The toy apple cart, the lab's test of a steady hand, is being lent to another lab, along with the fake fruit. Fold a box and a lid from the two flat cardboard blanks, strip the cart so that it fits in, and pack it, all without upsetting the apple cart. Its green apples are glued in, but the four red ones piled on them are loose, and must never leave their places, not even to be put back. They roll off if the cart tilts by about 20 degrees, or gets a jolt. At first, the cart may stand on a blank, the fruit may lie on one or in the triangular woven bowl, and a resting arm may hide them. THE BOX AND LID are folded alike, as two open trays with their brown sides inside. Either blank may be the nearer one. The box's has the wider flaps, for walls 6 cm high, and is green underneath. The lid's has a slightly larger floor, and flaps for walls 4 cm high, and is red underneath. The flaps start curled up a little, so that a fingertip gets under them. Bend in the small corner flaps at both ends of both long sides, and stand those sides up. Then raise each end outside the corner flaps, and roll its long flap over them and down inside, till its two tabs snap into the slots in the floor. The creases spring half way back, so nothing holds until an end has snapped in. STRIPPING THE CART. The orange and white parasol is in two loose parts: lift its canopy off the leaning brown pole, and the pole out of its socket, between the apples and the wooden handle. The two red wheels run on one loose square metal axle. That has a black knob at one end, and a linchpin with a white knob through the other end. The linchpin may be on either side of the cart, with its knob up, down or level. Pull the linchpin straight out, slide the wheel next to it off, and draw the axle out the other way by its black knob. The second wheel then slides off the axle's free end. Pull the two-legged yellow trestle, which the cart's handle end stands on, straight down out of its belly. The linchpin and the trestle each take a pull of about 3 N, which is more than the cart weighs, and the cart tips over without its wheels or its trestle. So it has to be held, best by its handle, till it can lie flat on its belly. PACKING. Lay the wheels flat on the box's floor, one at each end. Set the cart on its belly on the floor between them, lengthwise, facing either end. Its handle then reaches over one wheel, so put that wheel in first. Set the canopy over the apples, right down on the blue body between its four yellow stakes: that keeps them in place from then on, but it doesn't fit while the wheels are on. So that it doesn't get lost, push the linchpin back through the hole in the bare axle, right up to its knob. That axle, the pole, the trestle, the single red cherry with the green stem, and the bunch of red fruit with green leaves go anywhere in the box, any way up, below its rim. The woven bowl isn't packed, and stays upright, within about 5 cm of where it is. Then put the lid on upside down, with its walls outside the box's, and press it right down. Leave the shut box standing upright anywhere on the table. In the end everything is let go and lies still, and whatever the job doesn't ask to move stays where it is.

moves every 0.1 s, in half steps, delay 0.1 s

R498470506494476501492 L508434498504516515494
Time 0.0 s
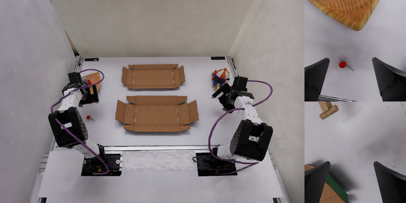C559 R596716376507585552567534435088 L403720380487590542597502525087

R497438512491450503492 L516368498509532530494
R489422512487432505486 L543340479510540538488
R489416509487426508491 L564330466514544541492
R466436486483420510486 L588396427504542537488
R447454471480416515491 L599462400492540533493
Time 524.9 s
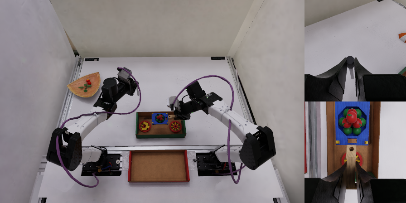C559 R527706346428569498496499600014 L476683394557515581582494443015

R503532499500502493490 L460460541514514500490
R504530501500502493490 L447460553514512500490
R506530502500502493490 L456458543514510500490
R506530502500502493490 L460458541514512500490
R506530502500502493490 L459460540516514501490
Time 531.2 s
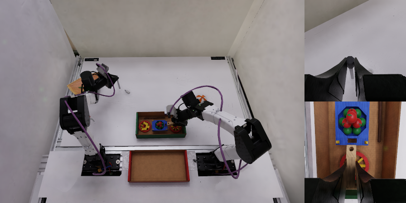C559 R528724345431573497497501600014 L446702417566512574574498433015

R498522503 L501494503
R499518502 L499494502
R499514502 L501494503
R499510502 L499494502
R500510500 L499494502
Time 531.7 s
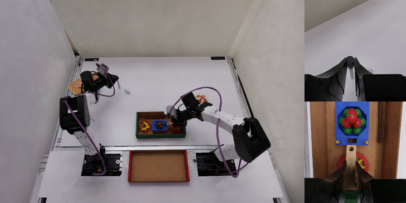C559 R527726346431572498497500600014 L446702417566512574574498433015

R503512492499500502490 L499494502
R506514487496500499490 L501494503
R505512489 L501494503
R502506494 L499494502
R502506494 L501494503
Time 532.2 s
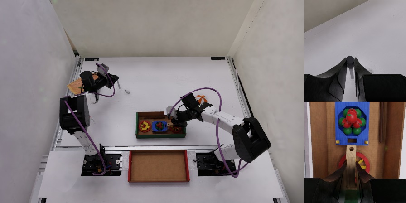C559 R528727345431573497497501600014 L446702417566512574574498433015

R503506495 L501494503
R503504495 L499494502
R502504494 L499494502
R502504494 L499494502
R502506494 L501494503
R502504494 L501494503
R502504494 L499494502
R502504494 L500494500
R502504494 L499494502
R502504494 L502494501
R502504494 L500494500
R502504494 L500494500
R502504494 L500494500
R502504494 L500494500
L502494501
L500494500
L499494502
L500494500
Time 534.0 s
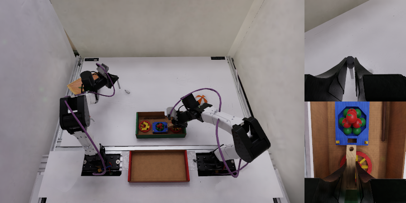C559 R528728344432573497497502600014 L446702417566512574574498433015

R495502504503500502490 L502494501
R492506509505500503490 L502494501
R492510509505500503490 L500494500
R493512510 L499494502
R494516508 L500494500
R496516507 L499494502
R496512507 L500494500
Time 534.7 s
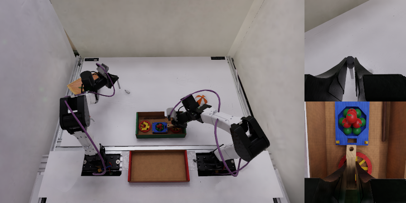C559 R528731345431572497497501600014 L446702417566512574574498433015

R494504508 L500494500
R494500508 L500494500
R496498507 L499494502
R499500502500500500490 L500494500
R502504497498500499490 L500494500
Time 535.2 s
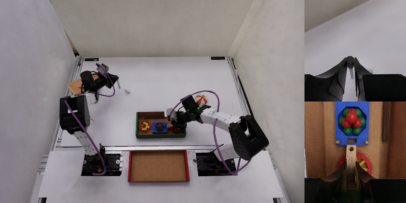C559 R528732345431572498497500600014 L446702417566512574574498433015

R502504497 L502494501
R502504497 L499494502
L499494502
L500494500
L500494500
L502494501
L500494500
L500494500
L500494500
L500494500
L502494501
L500494500
L499494502
R499498502502500501490 L500494500
R496494507503500502490 L500494500
R497494505503500502514 L499494502
R497494505 L500494500
R497494505 L500494500
R497494505503500502489 L502494501
R497494505503500502487 L502494501
R497494505503500502490 L499494502
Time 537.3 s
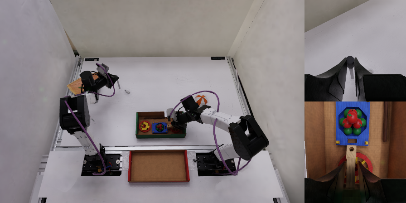C559 R528732345431572498497500600014 L446702417566512574574498433015

R497494505 L500494500
R497494505 L500496500
R498496506 L499494502
R499496504502500501505 L502494501
R498496503502500501506 L500494500
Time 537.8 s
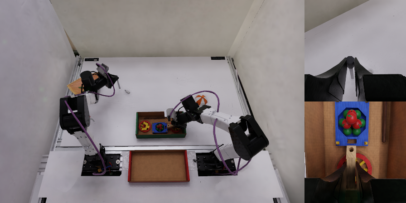C559 R527732345430572498497500600014 L446702417566512574574498433015

R499496502502500501505 L499494502
L500494500
L500494500
L499494502
L499494502
R502502497498500499510 L502494501
R504504493497500498510 L502494501
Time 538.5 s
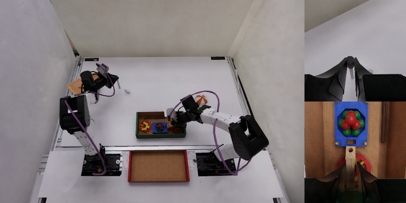C559 R527732345430572498497499600022 L446702417566512574574498433015

R501474503503500499508 L500494500
R495444514509498504500 L499494502
R499416512508498506500 L500494500
R499396512509496508500 L500496500
R507378507505496506500 L500496500
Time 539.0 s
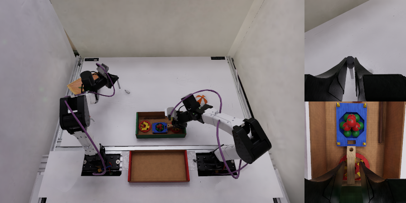C559 R526724346428570500496496600029 L446702417566512574574498433015

R519374501 L502494501
R543390515497514493500 L499494502
R564408527493532488500 L499494502
R591436555491560484500 L500494500
R609452581491584484500 L499494502
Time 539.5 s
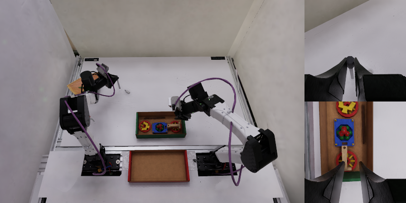C559 R531703351427568509506493600029 L446702417566512574574498433015

R615466598491596484500 L500494500
R616472603492600487500 L500494500
R613476604495598489505 L500496500
R612476610498598492505 L500496500
R613474615501598496505 L500494500
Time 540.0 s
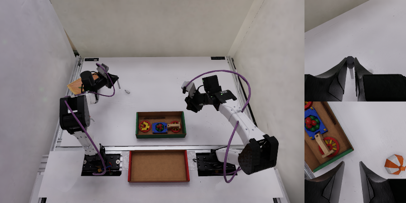C559 R551700365445574540557498582034 L446702417566512574574498433015

R612470620506598499500 L499494502
R615466622510596500500 L500496500
R617462620514594500500 L500496500
R607498606515586503500 L499494502
R596536590513580502500 L500494500
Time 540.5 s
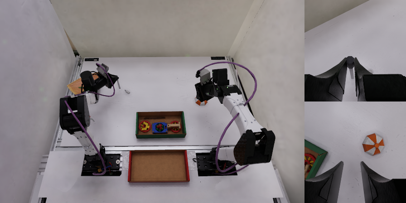C559 R568700382472574561590500543035 L446702417566512574574498433015

R567558565514570505500 L500496500
R546570543512562503500 L502494501
R531542533513546502500 L500496500
R522508535516532498500 L500496500
R519486537515520496500 L500496500
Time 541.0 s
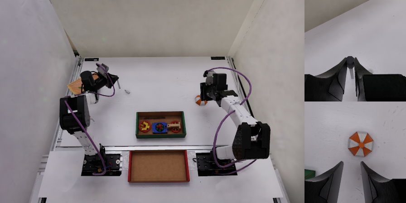C559 R574711386487573567599503515035 L446702417566512574574498433015

R517488528511514495500 L500496500
R516500516504512493500 L500496500
R516508508498510492500 L500496500
R516508508498510492500 L500496500
R514508507498508492500 L500494500
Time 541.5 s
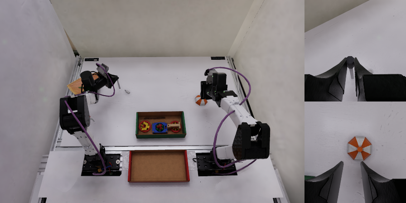C559 R575710388490570570599503511035 L446702417566512574574498433015

R514506507498508492500 L502496501
R514506507500508493500 L502496501
R514506507500508493500 L500496500
R516506508500508493500 L500496500
R514506507500508493500 L500496500
R514506507500508493500 L500496500
R514506507500508493500 L500496500
R516506508500508493500 L499496502
R516506508500508493500 L500496500
R514504507499506494500 L500496500
R512502508499506494500
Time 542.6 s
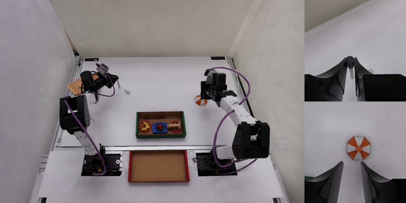C559 R575711388491571570599502510035 L446702417566512574574499433015

R510502507501504496500 L500496500
R510502507501504496500
R510500507501504496500
R510500507501504496500
R510500507501504496500
R510500507501504496500
R510500507501504496500
R510498507501504496500
R508498506
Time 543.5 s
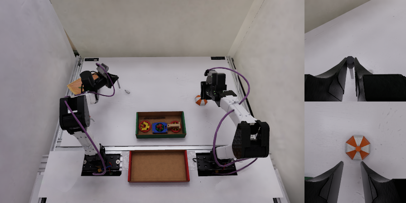C559 R576712388492572569600502509035 L446702417566512574574499433015

R505494506
R503492507
R501492506
R501492506
R501492506
R501492506
R501492506
R501492506
R501492506
R506502516506502499500
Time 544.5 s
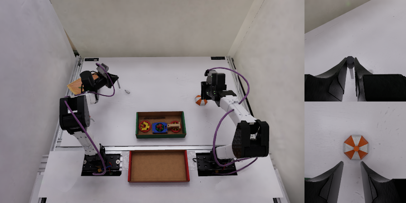C559 R576712388494572569600500508035 L446702417566512574574499433015

R511512527507504500500
R514524533509504501500
R512534532507502500500
R514540526
R515550520
R515552513
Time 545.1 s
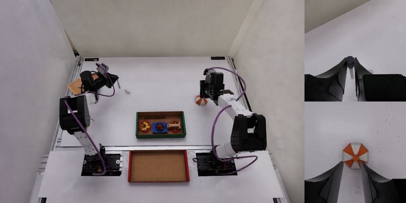C559 R577717394495570572600500507035 L446702417566512574574499433015

R513548509
R513540506502502501500
R512528503
R512526501
R511526498500504500500
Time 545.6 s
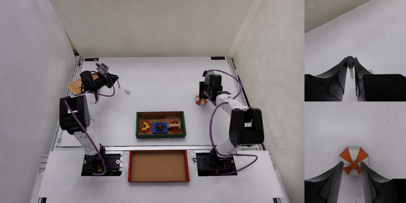C559 R577722397495569572600500507035 L446702417566512574574499433015

R511528495
R510526492
R510522490
R510518490
R510518490
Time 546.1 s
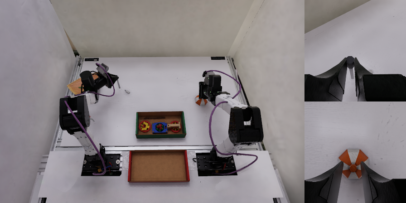C559 R578723398496568573600500506035 L446702417566512574574499433015

R506522485494502501500
R502526479493500500500
R501528477490500500500
R501528477490500500500
R503526478493500500500
R503526478493500500500
R503526478493500500500
R502522479493500500500
R502520482493500500500
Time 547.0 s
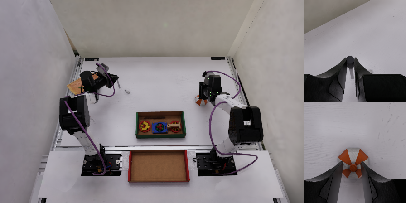C559 R578725397496569572600500506035 L446702417566512574574499433015

R501516484
R502514487
R502514487
R502514487
R502514487
R502514487
R501512488
R501508491
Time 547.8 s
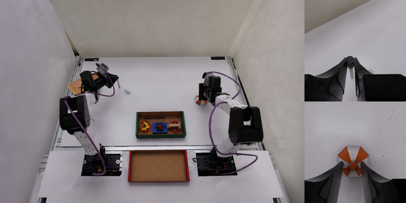C559 R578726396496570571600500506035 L446702417566512574574499433015

R501504496
R501504496
R501504496
R501502496
R501504496
R501502496
R501502496
R501502496
R501502496
R501502496
R501502496497500501480
R499502497499500502480
R501502498500500500485
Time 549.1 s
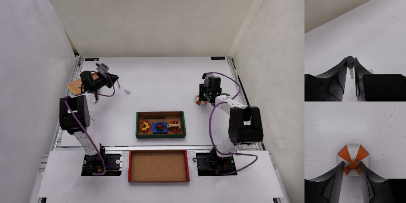C559 R578727395496571570600500506016 L446702417566512574574499433015

hold
hold
hold
hold
R501498503500500500491
R501498503500500500491
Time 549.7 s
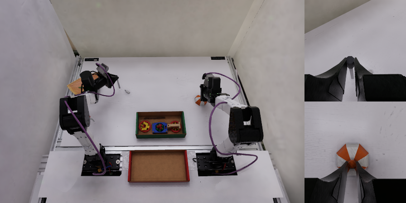C559 R578727395496571570600500506013 L446702417566512574574499433015

R502498501500500500494
R502498501500500500494
R499498502500500500494
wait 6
R494432505506480499490
R489366509511460498490
R473332496509450497490
R460312487512446496490
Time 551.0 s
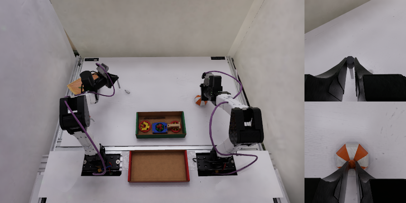C559 R577718396490571569599499516013 L446701417566512574574499433015

R433352452505442496490
R413406419493436496490
R403466400486434495490
R395496395485430497490
R389500393492424497490
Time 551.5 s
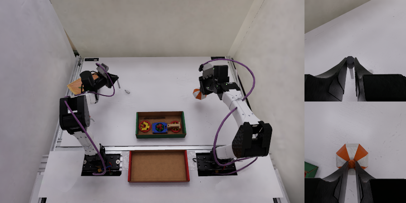C559 R565699386469572563588497547013 L446701417566511574574499433015

R379502386496416499490
R377504382497412501490
R379500386499412504490
R383494399501412506490
R383490409503410507490
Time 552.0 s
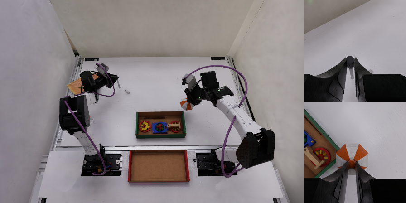C559 R544700369445573540556497583013 L446701417566511574574499433015

R383490406503406509490
R384488404504406512490
R384500404503418514490
R385510402500430514490
R407512423502456511490
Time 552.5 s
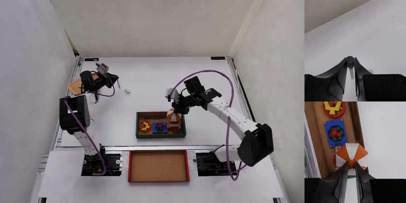C559 R524702352431572507508498600013 L446701417566511574574499433015

R429518444503476509490
R460514473504492508490
R477502494504500508490
R487490505504502508490
R488488504504500508490
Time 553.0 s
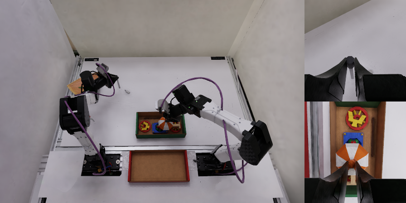C559 R515706344430571500497497600013 L446701417566511574574499433015

R495498497498500503490
R498506492496500499490
R498506492
R498506492
R498506492
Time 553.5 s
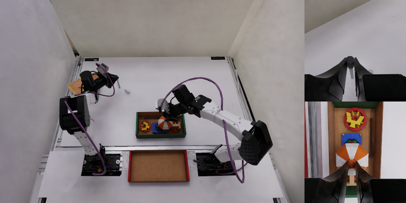C559 R515706345430571501498497600013 L446701417566511574574499433015

R498506492
R498506492
R497506491494498501490
R498506492
R498504492
R498502492
R497500491
R497500493
R497500493
R497500493
R476498500499498504490
R452494511504498508490
R446512509503498507490
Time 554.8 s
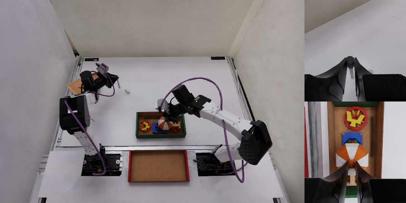C559 R515708345430572500499499600013 L446701417566511574574499433015

R447522510504498505490
R462514513504500505490
R475518512504502505490
R482520509504502505490
R486524507504502505490
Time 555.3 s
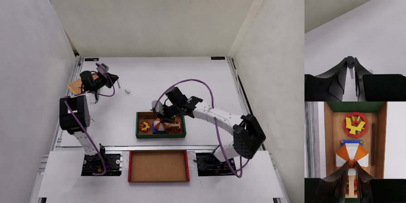C559 R509713345430572499498499600013 L446701417566511574574499433015

R487520505
R487514505504500505490
R487510505504500505490
R487510505504498505490
R489508505
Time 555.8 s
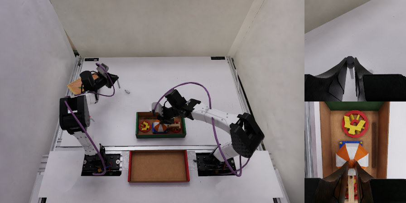C559 R509717346430572500499499600013 L446701417566511574574499433015

R491504503
R492498502
R492496502
R497500498502498501490
R499502494498498499490
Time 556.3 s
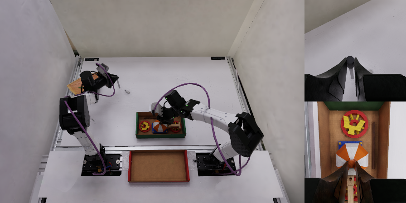C559 R508718346430572500499499600013 L446701417566511574574499433015

R499502494
R499502494
R499502494
R499502494
R499502494
R501500496
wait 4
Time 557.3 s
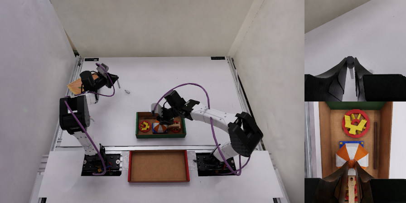C559 R508718345431572499498500600013 L446701417566511574574499433015

R494500501502500504490
R491500503504500505490
R491504503504500505490
R489508505504500505490
R491512506504500505490
R491514506504502505490
R491516506504502505490
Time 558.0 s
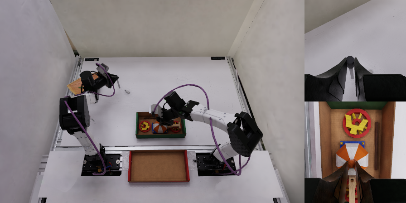C559 R508721345431572499498500600013 L446701417566511574574499433015

R490514508504500505490
R490508510504502505490
R490504510504502505490
R493500507504502505490
R493500507
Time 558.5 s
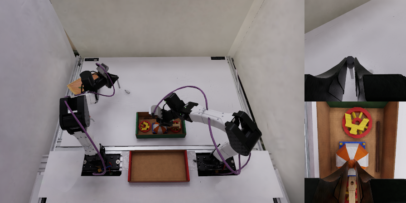C559 R508722345430572499498499600013 L446701417566511574574499433015

R498502503502502501490
R503506499500500500490
R503506499
R503506499
R503506499
R503506499
R501506498
R501506498
R503504499
R503504499
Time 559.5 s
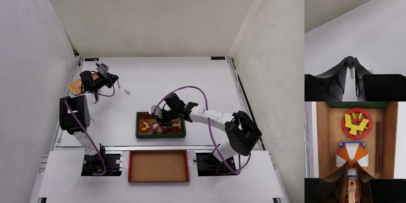C559 R508722345430571499498499600013 L446701417566511574574499433015

R503504499
R501504498
R503504499
R503504499
R503504499
R498498499499498502490
R494490498499496504490
R494490498499496504517
R492490497499496504517
R492490497499496504515
R492490497
R494490498
R494490498
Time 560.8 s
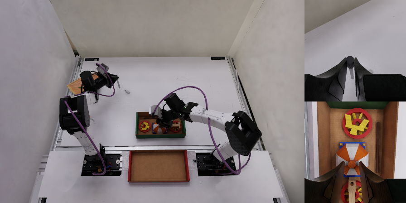C559 R508722344430571498497500600029 L446701417566511574574499433015

R494490498
R489450502504498508500
R487408505510498514500
R482380516509496511500
R471354531509496511500
R455372552509504511500
R451414558509510508500
R450460563505520503500
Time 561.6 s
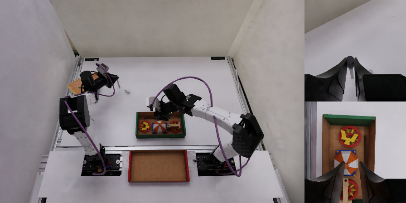C559 R501703350425566503497493600029 L446701417566511574574499433015

R463482550503518499500
R457474563508524506506
R444462575514528515505
R432456586518532520500
R422458597519534525500
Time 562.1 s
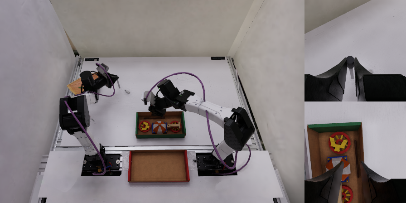C559 R496706358427568510508494599034 L446701417566511574574499433015

R419454602520536528500
R420448603521536529500
R418442606524538533500
R416440605521538536500
R419440602521538536500
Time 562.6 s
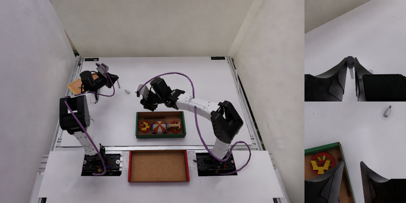C559 R485709372425561527526490596034 L446701417566511574574499433015

R419440605519538540506
R418438606520538542506
R421434601520536542500
R421446599520536545500
R423456595519536547500
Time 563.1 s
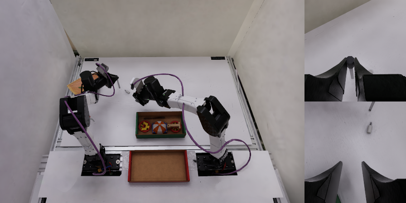C559 R473711385424549542544491589039 L446701417566511574574499433015

R427462590519536547500
R435478582517532546500
R441484573516530545500
R446482565517526543500
R455468556517522538500
